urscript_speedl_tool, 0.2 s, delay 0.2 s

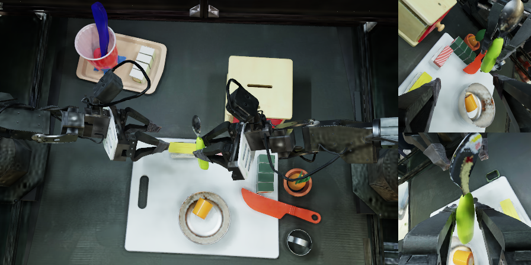R 0 717 154, -90 44 1, 25 49 84, 19. L -80 718 179, 91 42 4, 33 -65 -69, 60. Camera 924, 0 97 25, 100 0 0

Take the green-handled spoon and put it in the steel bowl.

speedl(in_tool([-0.087, -0.118, 0.028, -0.09, -0.62, -0.72]), a=5) # right
rq_move(255) # right
speedl(in_tool([0.005, 0.000, 0.001, 0.00, 0.00, 0.00]), a=5) # left
rq_move(0) # left
